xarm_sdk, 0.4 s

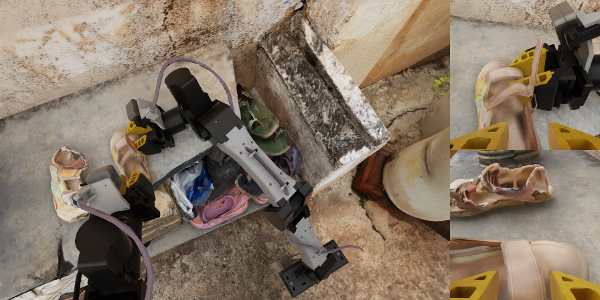R 486 59 35, 16 96 -22, 98 -17 -6, 32. L 372 88 112, 88 -30 -37, -22 -95 23, 25. Camera 147 -12 650, 32 -16 -93, -48 -87 -2
right.set_servo_cartesian([485.6, 59.0, 34.9, -164.3, -76.6, 64.7])
right.set_gripper_position(288)
left.set_servo_cartesian([371.8, 87.9, 111.7, 147.7, -64.1, 16.5])
left.set_gripper_position(226)

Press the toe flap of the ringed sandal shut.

right.set_servo_cartesian([484.3, 55.0, 31.0, -158.9, -75.7, 59.4])
right.set_gripper_position(292)
left.set_servo_cartesian([388.0, 80.7, 121.0, 144.6, -64.9, 23.8])
left.set_gripper_position(220)
